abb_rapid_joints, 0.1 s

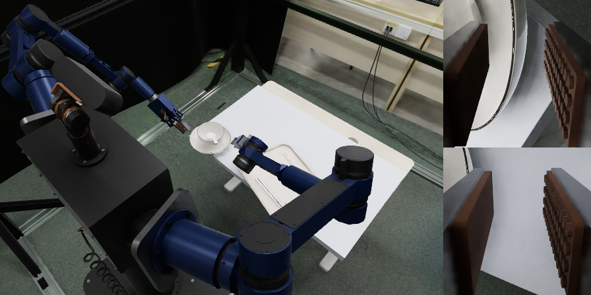R joints -17 76 -80 -130 -34 -88, 494 48 80, 34 51 -79, 21 -86 -46, 22. L joints 48 19 -99 -5 -23 32, 422 302 60, 25 -68 -69, -33 61 -72, 24. Camera -160 -485 1104, 46 44 -77, 70 -72 0
T_ROB_R: MoveAbsJ [-17.0,76.0,-80.1,-130.0,-33.5,-88.1], vmax, fine, tool0;
T_ROB_R: g_MoveTo 21.7;
T_ROB_L: MoveAbsJ [47.8,18.7,-98.8,-4.9,-22.6,31.9], vmax, fine, tool0;
T_ROB_L: g_MoveTo 24.2;

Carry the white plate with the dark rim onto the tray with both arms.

T_ROB_R: MoveAbsJ [-17.6,77.3,-78.4,-130.2,-33.0,-88.4], vmax, fine, tool0;
T_ROB_R: g_MoveTo 21.0;
T_ROB_L: MoveAbsJ [47.8,21.2,-97.4,-5.6,-21.4,32.7], vmax, fine, tool0;
T_ROB_L: g_MoveTo 26.0;
